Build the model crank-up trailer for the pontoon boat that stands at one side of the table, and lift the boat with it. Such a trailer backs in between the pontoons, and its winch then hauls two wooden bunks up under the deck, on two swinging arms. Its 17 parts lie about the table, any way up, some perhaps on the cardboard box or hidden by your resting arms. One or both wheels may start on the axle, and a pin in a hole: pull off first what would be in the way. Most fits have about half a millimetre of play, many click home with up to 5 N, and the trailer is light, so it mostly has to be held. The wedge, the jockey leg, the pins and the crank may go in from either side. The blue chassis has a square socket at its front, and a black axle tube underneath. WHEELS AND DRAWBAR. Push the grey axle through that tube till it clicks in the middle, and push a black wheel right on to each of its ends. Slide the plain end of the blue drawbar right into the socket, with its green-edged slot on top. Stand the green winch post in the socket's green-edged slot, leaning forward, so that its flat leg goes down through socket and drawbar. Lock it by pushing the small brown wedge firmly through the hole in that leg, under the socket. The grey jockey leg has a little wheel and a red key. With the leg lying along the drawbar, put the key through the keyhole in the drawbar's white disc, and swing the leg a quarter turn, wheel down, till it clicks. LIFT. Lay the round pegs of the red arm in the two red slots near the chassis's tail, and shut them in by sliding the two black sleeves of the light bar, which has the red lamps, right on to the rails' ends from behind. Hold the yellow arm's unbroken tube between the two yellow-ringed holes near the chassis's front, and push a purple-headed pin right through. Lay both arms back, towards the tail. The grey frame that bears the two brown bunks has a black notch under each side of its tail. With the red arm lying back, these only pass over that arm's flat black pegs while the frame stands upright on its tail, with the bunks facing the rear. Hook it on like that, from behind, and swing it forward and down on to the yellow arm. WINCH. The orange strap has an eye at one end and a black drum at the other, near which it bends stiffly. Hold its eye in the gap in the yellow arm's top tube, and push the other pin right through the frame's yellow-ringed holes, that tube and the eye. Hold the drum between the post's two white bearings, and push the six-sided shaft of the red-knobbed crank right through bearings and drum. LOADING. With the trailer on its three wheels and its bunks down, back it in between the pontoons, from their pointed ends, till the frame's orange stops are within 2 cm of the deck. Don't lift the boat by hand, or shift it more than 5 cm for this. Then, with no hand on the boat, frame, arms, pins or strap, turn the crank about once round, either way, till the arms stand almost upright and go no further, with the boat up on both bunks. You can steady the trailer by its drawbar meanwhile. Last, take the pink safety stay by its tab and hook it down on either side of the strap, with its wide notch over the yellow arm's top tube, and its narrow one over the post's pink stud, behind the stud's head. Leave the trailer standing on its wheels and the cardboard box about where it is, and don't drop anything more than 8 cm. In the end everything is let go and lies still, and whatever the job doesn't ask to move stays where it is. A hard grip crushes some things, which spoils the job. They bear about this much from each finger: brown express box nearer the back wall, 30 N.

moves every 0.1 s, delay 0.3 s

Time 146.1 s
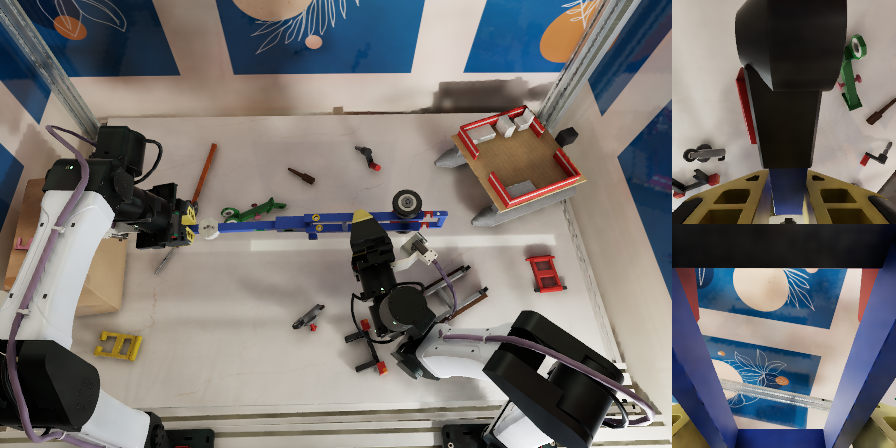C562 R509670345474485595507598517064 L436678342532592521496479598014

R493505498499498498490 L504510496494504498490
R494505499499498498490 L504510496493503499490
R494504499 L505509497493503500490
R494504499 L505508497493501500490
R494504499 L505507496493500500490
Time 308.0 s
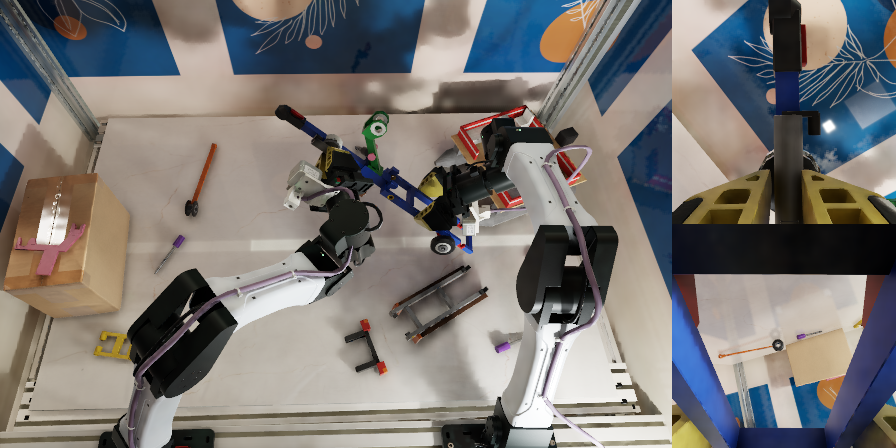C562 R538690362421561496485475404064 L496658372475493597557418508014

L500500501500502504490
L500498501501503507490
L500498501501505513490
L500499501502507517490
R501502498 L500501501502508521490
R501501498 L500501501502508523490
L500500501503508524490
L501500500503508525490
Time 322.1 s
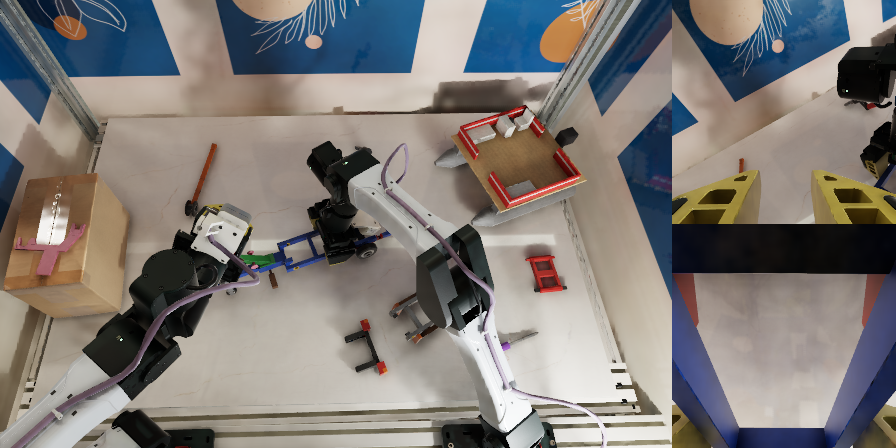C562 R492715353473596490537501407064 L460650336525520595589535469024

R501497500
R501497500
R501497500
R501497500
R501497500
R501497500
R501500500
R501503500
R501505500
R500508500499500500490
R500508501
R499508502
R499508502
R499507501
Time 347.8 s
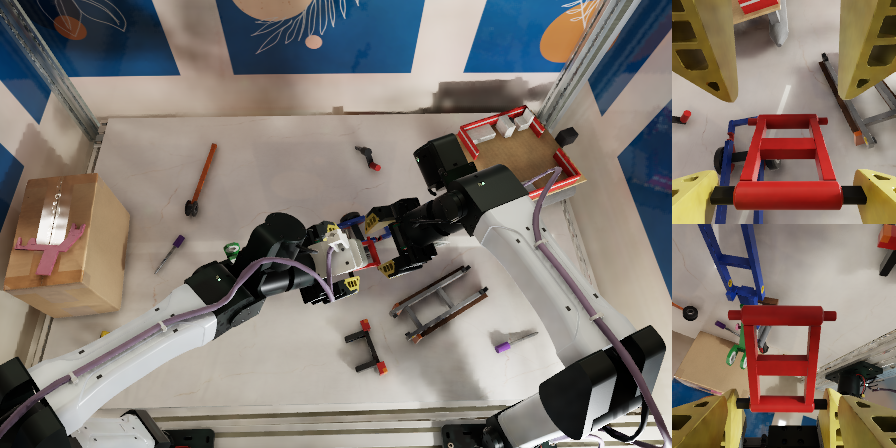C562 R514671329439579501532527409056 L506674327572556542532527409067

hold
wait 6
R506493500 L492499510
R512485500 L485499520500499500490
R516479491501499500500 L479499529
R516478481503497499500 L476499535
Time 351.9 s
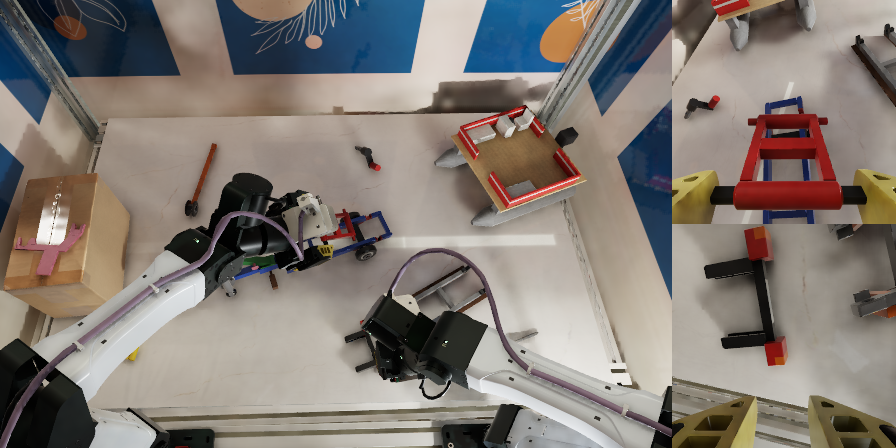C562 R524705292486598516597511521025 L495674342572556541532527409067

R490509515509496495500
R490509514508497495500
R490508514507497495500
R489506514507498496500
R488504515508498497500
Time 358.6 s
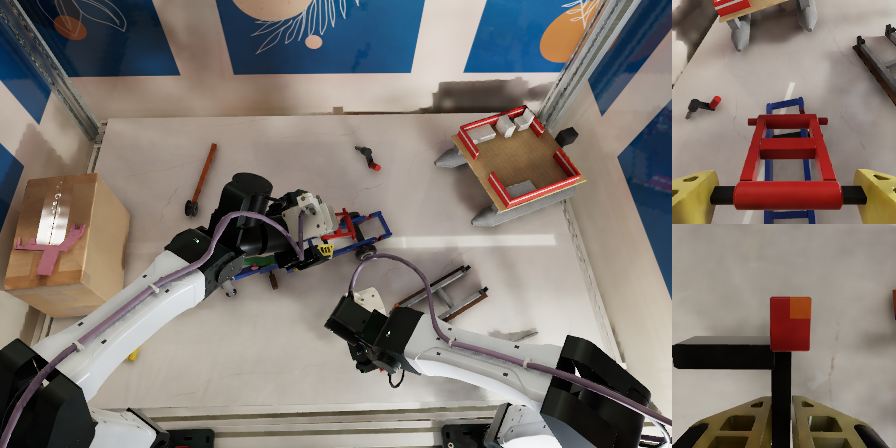C562 R517717302495597525594496533008 L495674342572556542532527409067

hold
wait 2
L505506506497499499490
L509513512495499498490
R499491502500500502492 L516522520492499496490
R498481503501500503492 L519525524490498494490
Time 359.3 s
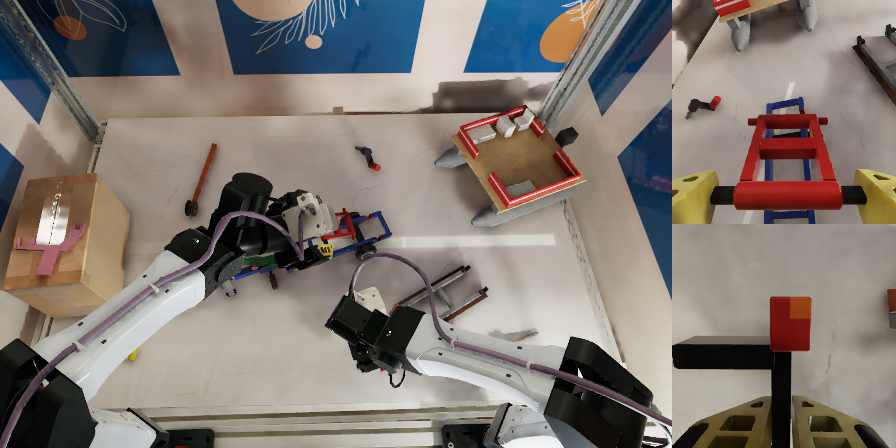C562 R517717301495597526594496533008 L495674342572556542532527409067

R498479503501500504492 L518516519492499494490
R498470505502499505492 L520513518492500492490
R501465505502499504492 L523512518492501491490
R502464505501499504492 L524514520491501491490
R504461505501498504492 L521518516491501492490
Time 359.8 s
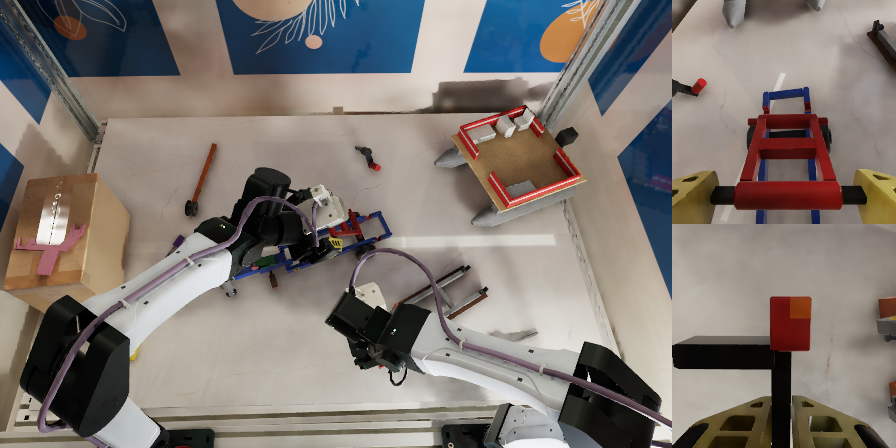C562 R516712303492596528594499533008 L499686350570560538536517408067

R507461505501498504492 L518517512491501493490
R508460505501498504492 L517514510492501493490
R505473501500497502492 L513506507495501494490
R506473502500497502492 L509506502497502495490
R508472503499496502492 L506507499498502495490
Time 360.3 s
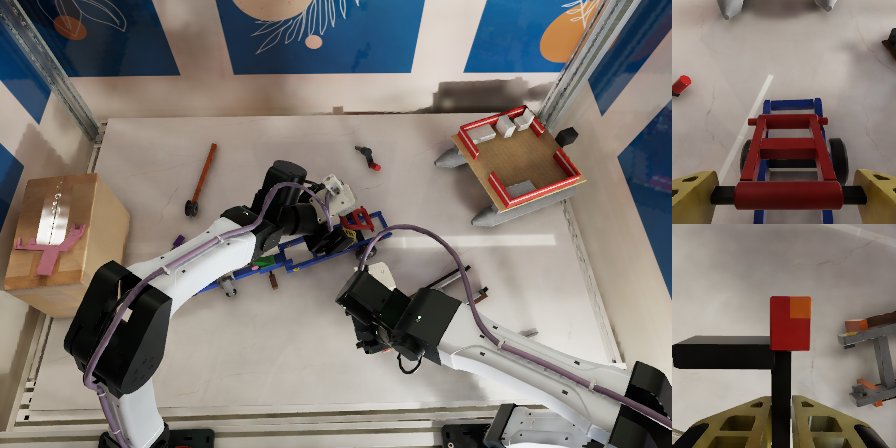C562 R517696307486593533595503532008 L506695358572560534538506408067

R510463506500497504492 L506512498498502496490
R505470503500496504492 L504513496497502497490
R506471502500495504492 L503513494496503498490
R508473504500495503492 L502511492496503498490
R510466509501496503492 L501510492496503499490
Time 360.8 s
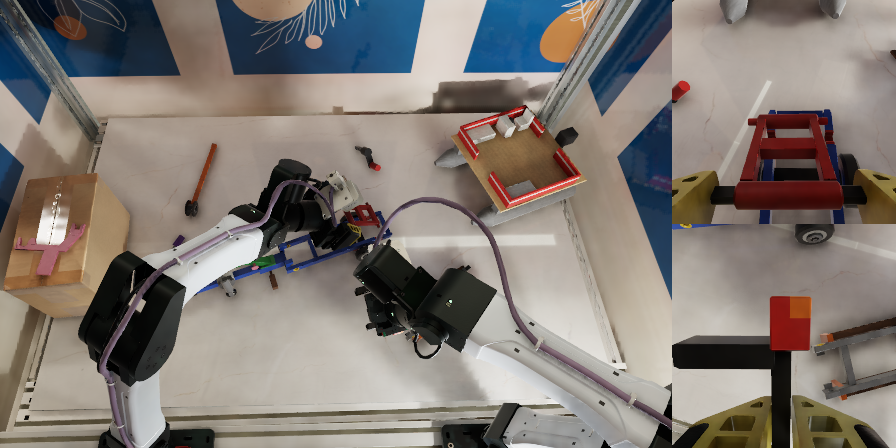C562 R520682311483591538595505531008 L508697361574557535539504408067

R505473505501495504492 L501511491496502499490
R505475509501495503492 L501511491495502499490
R508478513500494501492 L501511492496502499490
R510473521501495501492 L501507494497502500490
R507481530500494500492 L501503497
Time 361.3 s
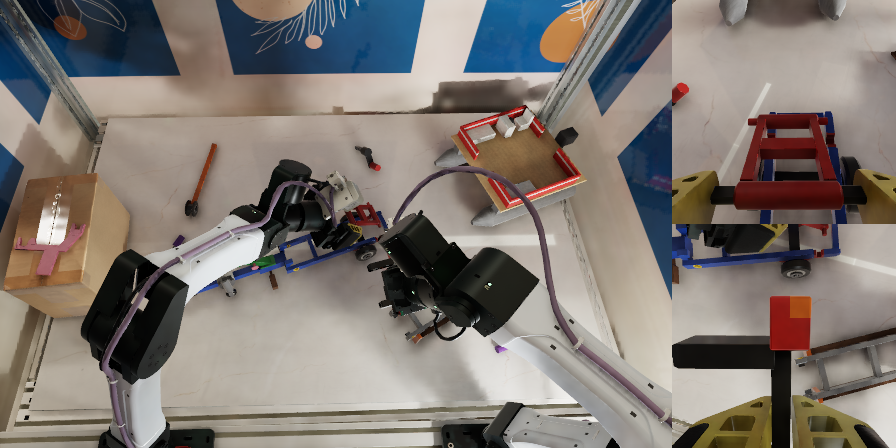C562 R525670316481589542595506531008 L508698361575557534539504408067

R504492534498493499492 L500500499
R503500537497493498492 L500500499
R501507539497492498492
R499511540497492499492
R498515541497492499492
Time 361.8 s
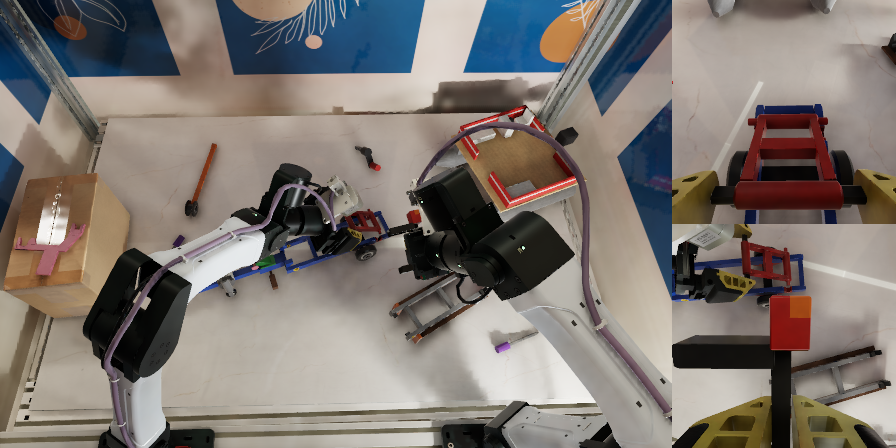C562 R532660327483587546596503529008 L509700359576557531537501407067

R493512530498493501492
R492514531499493502492
R493516534500494503492
R494521544500494503492
R493517536501495503492
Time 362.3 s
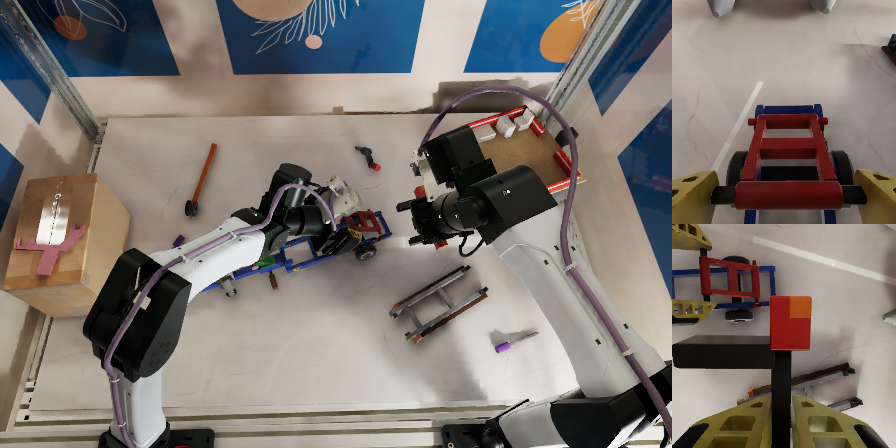C562 R537664340489590541595498531008 L509700359576557531537501407067

R491520535501495504492
R492521535501495504492
R494528541500495504492
R494523534500496504492
R493526532500495505492
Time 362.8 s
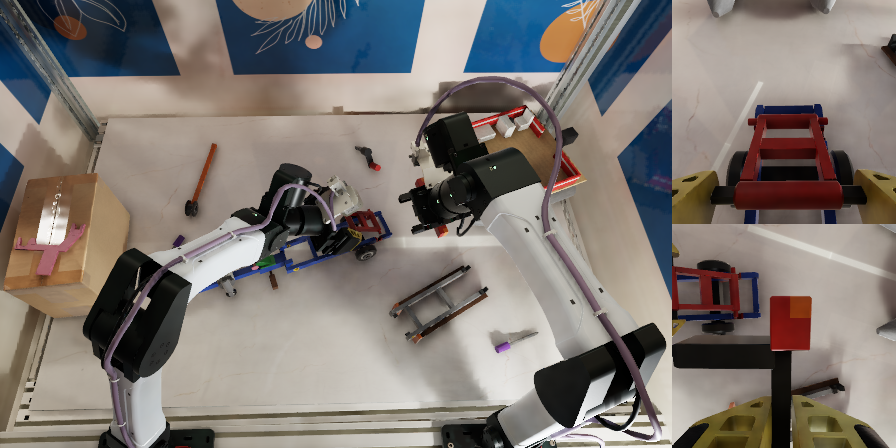C562 R540672350491592538595496532008 L509700359576557531537501407067

R493527531501495505492
R494534536500495505492
R494529529500496504492
R494532527499496504492
R493533526499496505492
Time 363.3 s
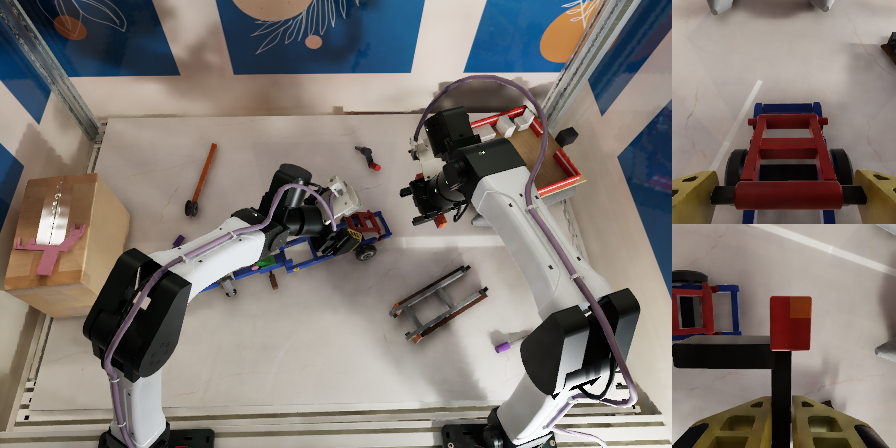C562 R542681359492594534594496533008 L509700359576558530537500407067

R495541529499496505492
R495535524499496505492
R494537520499496505492
R494540517498496505492
R494550517496496504492
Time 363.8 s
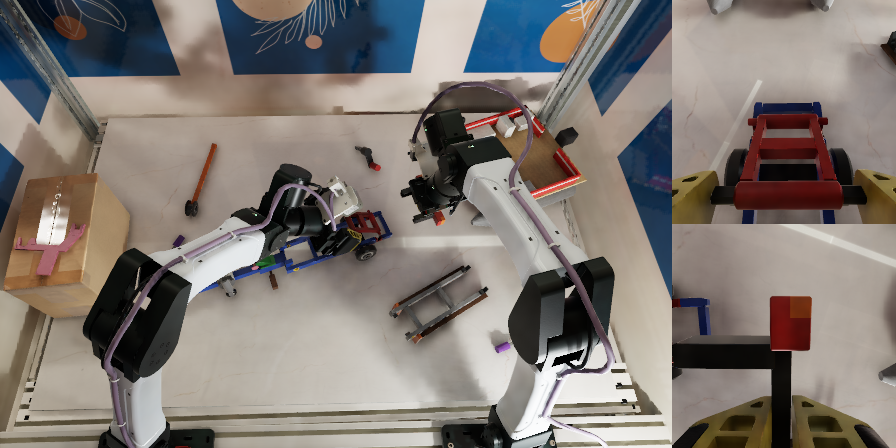C562 R545693366494595530594495533008 L509700359576558530537500407067

R495547512495497504492
R494546508495497504492
R493540506496497504492
R493539506497497505492
R494540505496497505492
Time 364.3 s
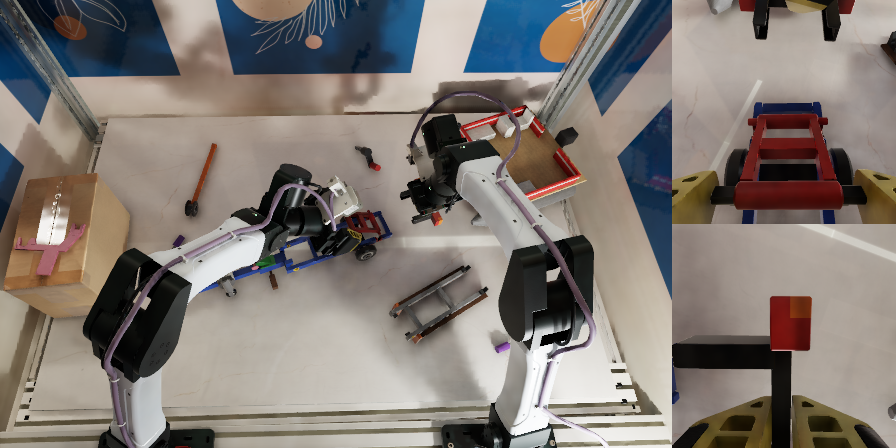C562 R546704372495596527594496534008 L509700359576558530537500407067

R494536502496497505492
R490528500497497504492
R486523498497497504492
R483521497497497504492
R483521496497498504492
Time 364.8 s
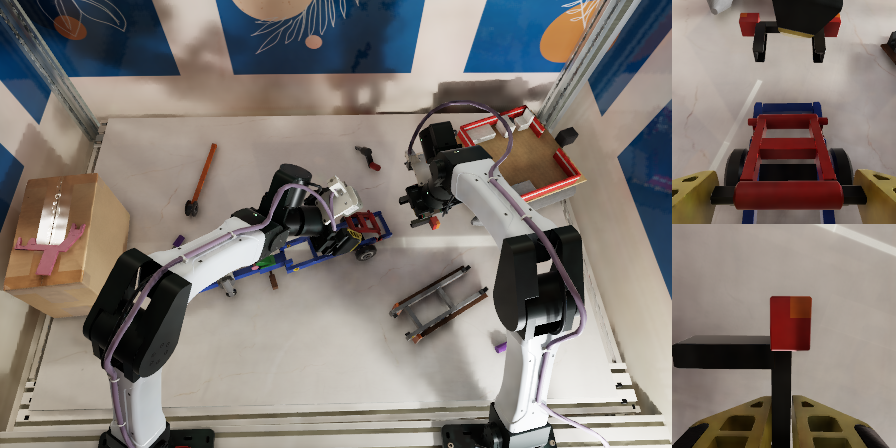C562 R546711373495597526594496534008 L509700359576558530537500407067

R480522495497497504492
R479522494497497504492
R481522494497498504492
R485522495497499504492
R488520496497500504492
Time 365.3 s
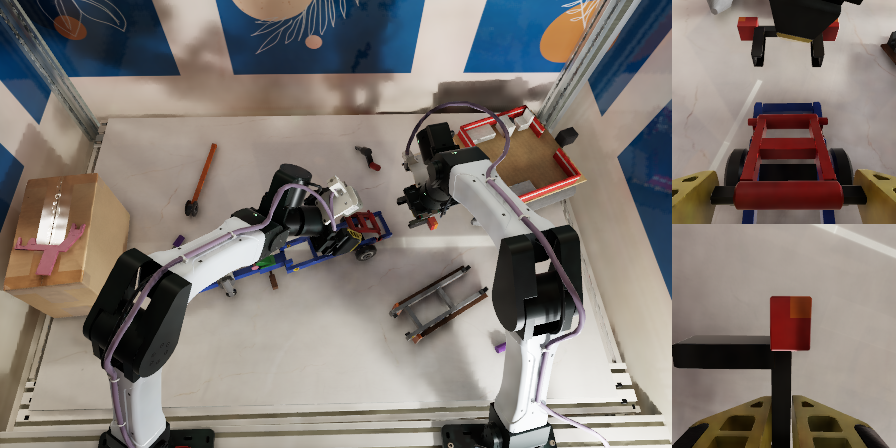C562 R545712373494596526593496535008 L509700359576558530537500407067

R489519497497500504492
R489519497497499504492
R489519497497499504492
R489518497497499504492
R491513497498499503492
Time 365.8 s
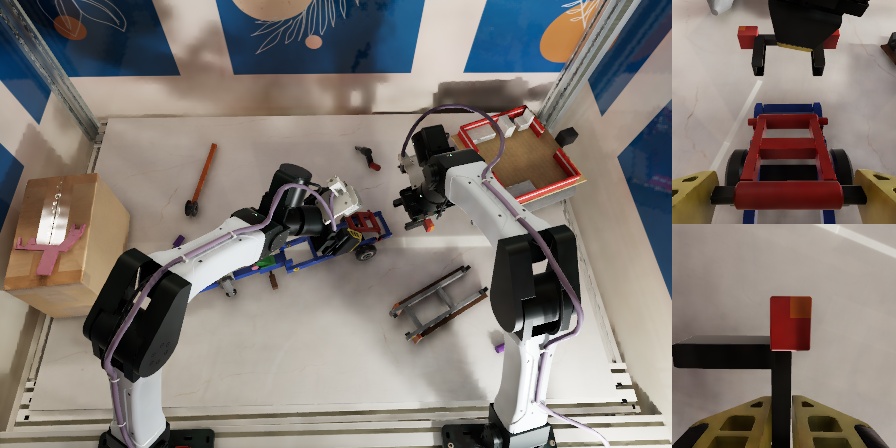C562 R543713373494596526593496536008 L509700359576558531537500407067

R494505499
R497499501
R500498501
hold
hold
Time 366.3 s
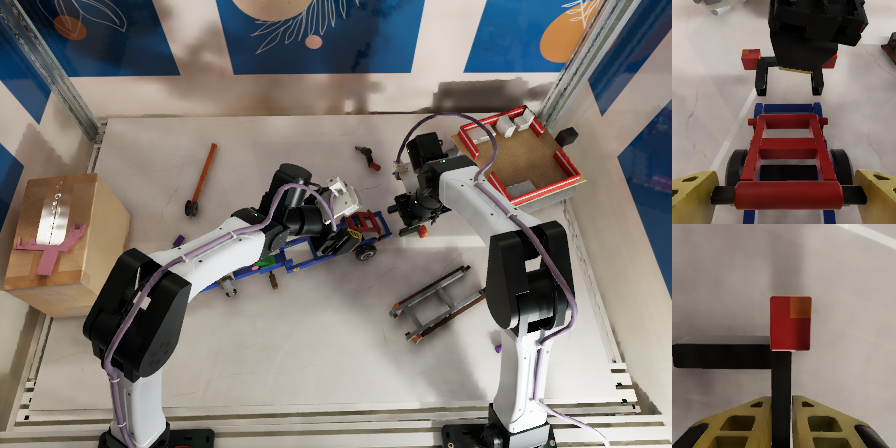C562 R541718371491597523593500537008 L509700359576558531537500407067

R502499500
R502499500
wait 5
L500503500
L501506500
L501506500
L501509500
L500511500
L500511500
L500511500
L501511500
L500511500
L500511499
L499508498
L500504499
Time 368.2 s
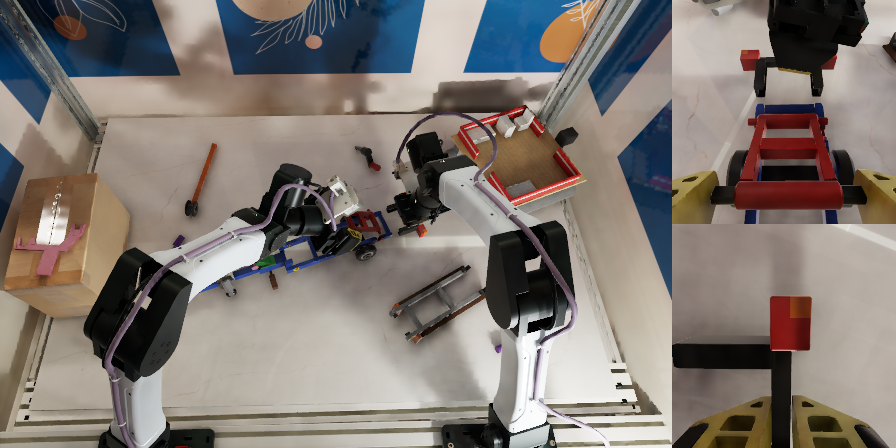C562 R540718372491597523593500537008 L509700359576557531537501407067

hold
hold
hold
hold
hold
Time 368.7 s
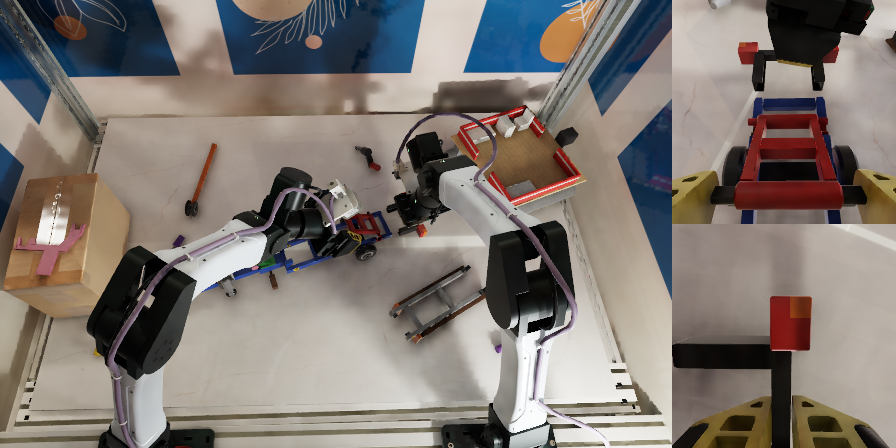C562 R540718372491597523593500537008 L509703359576557531537501407067

L500502499500500500490
L500504499
L500505499
L500506500
L500506500
L500506500
L500506499
L500507499
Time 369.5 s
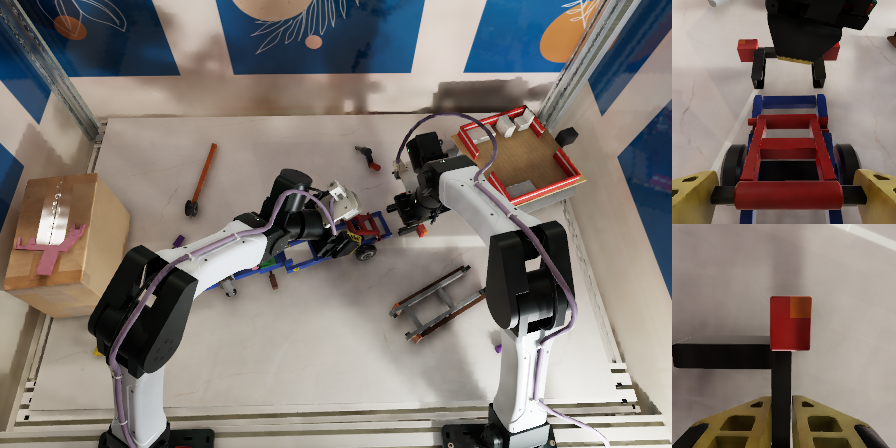C562 R540718372491597523593500537008 L509704359576557531537501407067

L499507499
L499507499
L498507498
L499507498
L498507498
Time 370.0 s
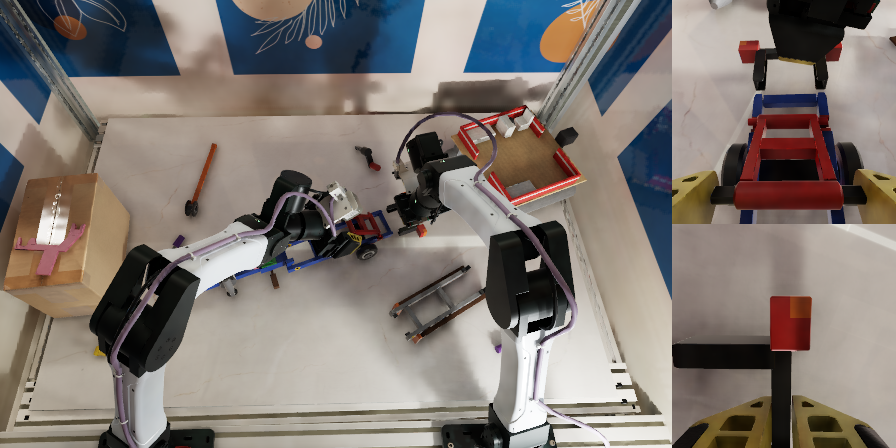C562 R540718372491597523593500537008 L509704360576556532537502407067

L498507498
L498506498
L499506497
L499506497
L499506498
